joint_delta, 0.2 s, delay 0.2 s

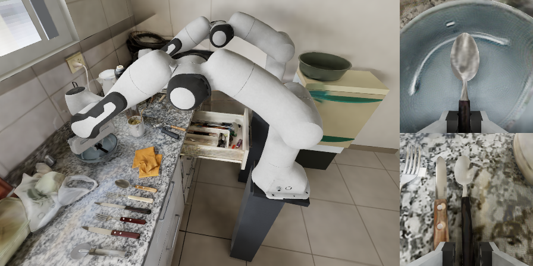R joints 5 67 3 -62 16 127 -53, 754 -176 21, -3 27 -96, 100 7 -1, 23. L joints 3 62 -2 -65 5 129 60, 768 333 51, 3 4 -100, -27 -96 -5, 10. Camera 169 837 694, 17 -73 -67, -97 -23 0

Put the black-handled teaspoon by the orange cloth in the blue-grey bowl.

R503497497500499501504502 L504536486533491510515496
